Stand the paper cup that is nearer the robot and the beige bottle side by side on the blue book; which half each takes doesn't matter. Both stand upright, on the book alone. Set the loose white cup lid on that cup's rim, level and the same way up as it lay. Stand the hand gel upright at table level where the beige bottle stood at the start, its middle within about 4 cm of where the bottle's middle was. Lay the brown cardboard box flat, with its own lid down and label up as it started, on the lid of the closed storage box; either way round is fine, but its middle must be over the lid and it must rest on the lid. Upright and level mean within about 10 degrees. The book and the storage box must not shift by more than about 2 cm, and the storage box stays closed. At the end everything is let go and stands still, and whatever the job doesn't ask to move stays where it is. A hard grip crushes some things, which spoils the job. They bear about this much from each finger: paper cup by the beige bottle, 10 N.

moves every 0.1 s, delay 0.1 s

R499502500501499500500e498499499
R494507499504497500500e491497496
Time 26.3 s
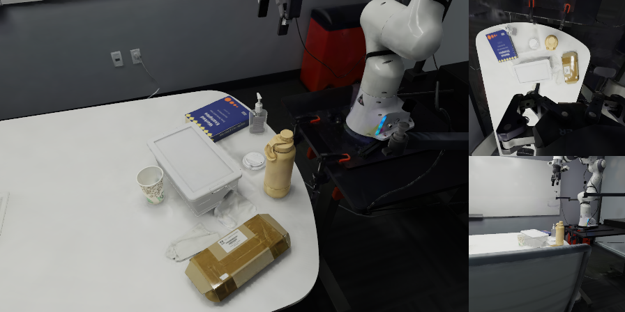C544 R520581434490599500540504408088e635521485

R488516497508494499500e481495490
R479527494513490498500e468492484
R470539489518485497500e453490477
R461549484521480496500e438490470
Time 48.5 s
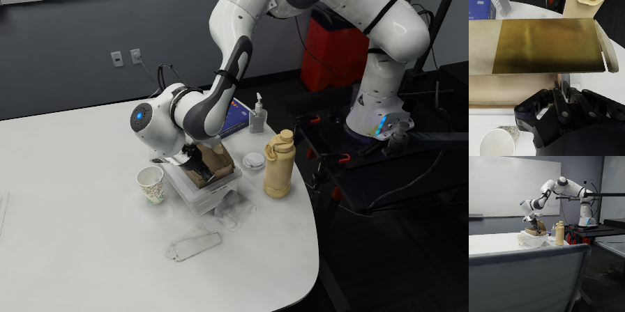C544 R483695428540588527556500417015e537573473

R502499501
R502499501
R503498501
R503498502
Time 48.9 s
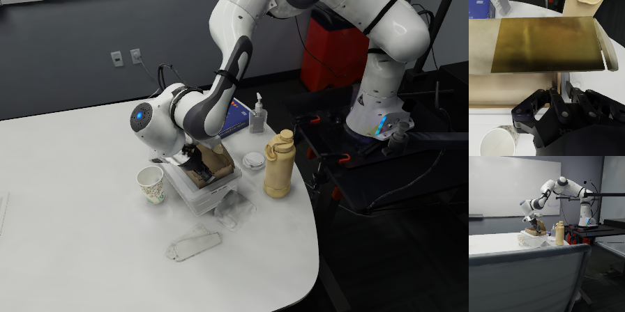C544 R483695428540588527556500417027e537573473

R503498502
R503498502
R503498502
R503498502
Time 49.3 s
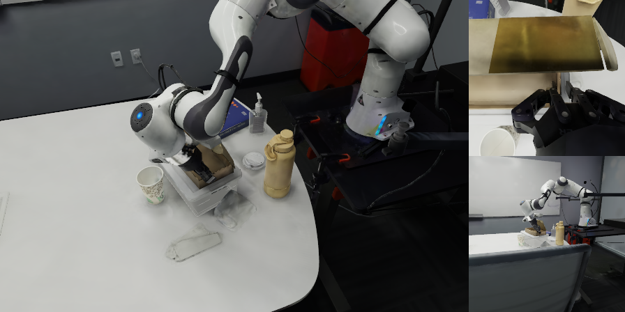C544 R483695428540588527556500417027e537573473

R502497502
R502497502
R501497501
R501498500
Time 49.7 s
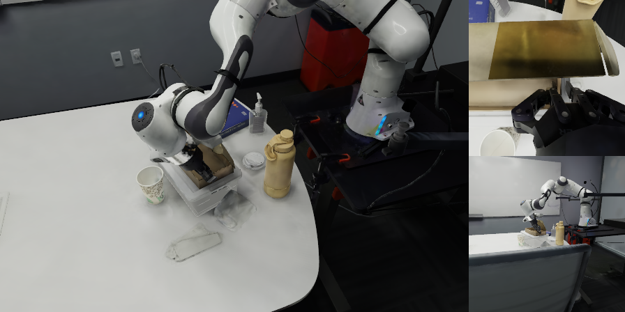C544 R483695428540588527556500417027e537573473

hold
hold
hold
R496494497
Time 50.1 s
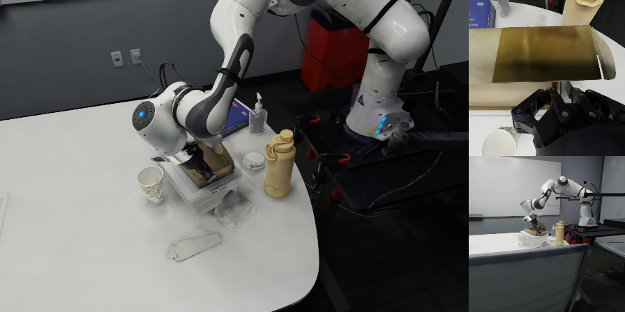C544 R483694428539588527556501417027e537572474

R492488494
R486475490
R480464487499500501500
R477455486
R478450486499500500500
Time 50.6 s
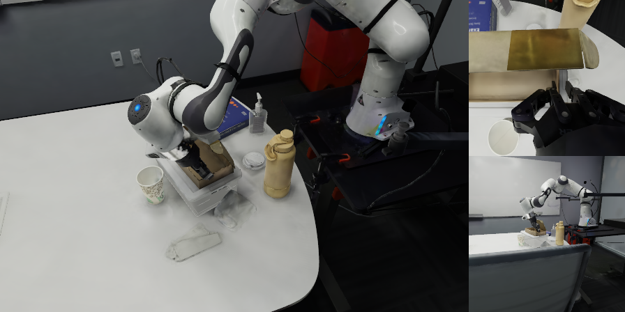C544 R480688426537589526556501417027e538570473

R481445489497499501500
R485441491495499503500
R490438497494499505500
R495435503493499506500
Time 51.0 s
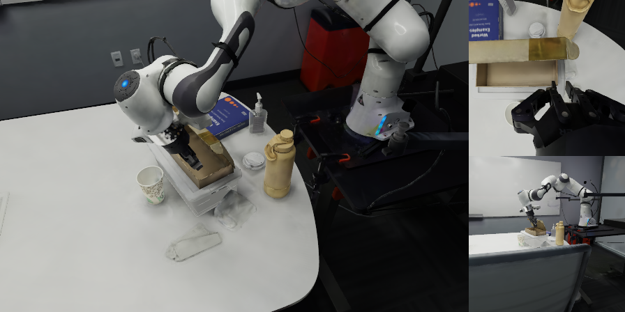C544 R473673422531592523555502417027e541564473

R507445515493499506500
R516457523493498506500
R528474533494498505500
R537486540495498504500
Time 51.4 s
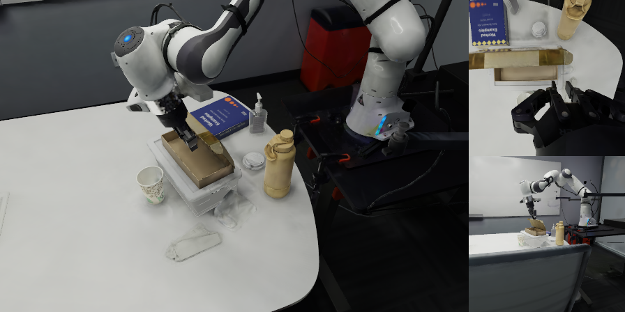C544 R472657425524596517555502416027e548552479

R544493545495498504500
R547495547495498504500
R546495546496498505500
R543494544497498506500
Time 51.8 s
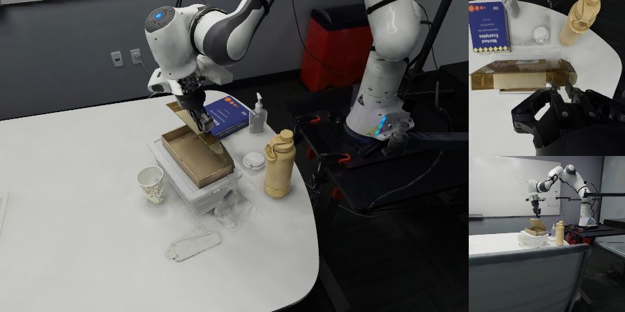C544 R480655435520597513555500416027e558541487

R532503536498498505500
R522513528499498504500
R507523515
R495530504
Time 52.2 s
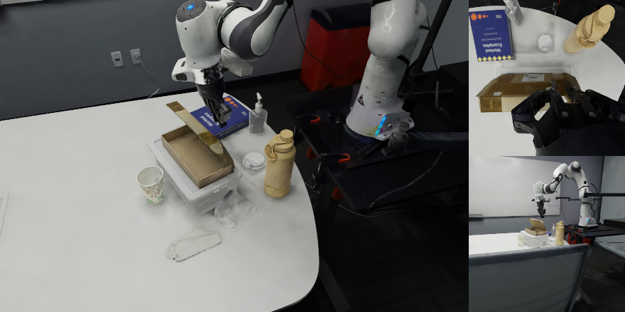C544 R491658448515598511555502416027e571531489

R479528493
R467525481
R460526472
R455527468497500499500
